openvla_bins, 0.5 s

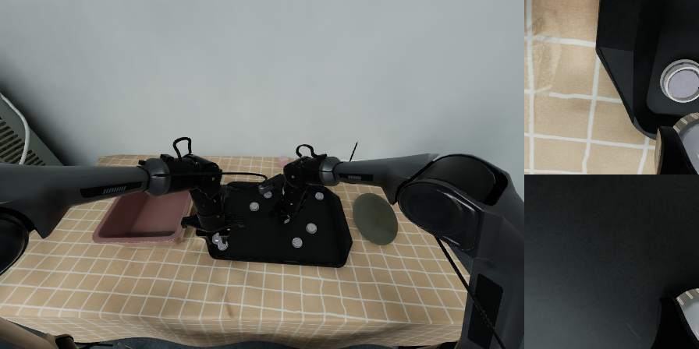R 72 135 607, -7 65 75, 82 -40 42, 29. L -117 167 503, 0 77 64, 100 -2 2, 29. Camera 534, 0 -73 -68

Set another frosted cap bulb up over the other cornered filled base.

176 104 129 161 151 166 60 128 128 128 128 128 128 61
